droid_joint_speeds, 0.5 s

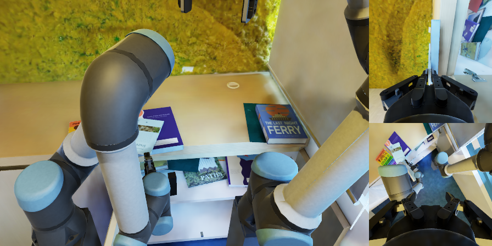R joints -100 -108 52 -34 -90 114, -99 -98 1063, 0 0 -100, -57 -82 0, 85. L joints -295 -55 143 -87 -33 -90, 259 51 436, 99 15 0, 0 0 -100, 8. Camera -504 -18 1183, 79 -7 -61, -9 -100 0

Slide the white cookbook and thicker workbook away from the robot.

[0.00, 0.00, 0.00, 0.00, 0.00, 0.00, 0.00, 0.21, 0.03, -0.34, 0.31, 0.00, 0.00, 1.00]
